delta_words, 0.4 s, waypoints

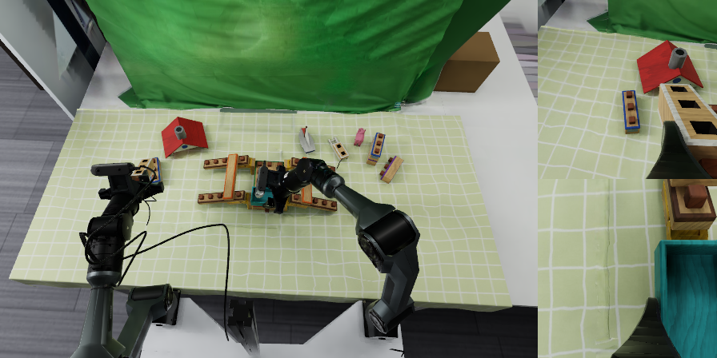R -7 887 393, -49 87 5, 7 -2 100, 52. L -329 717 376, -9 55 83, 99 -2 12, 31. Camera 977, 0 89 46, 100 0 0

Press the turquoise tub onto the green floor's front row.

R up 11 away 8 ccw 2 close 40 L close 31
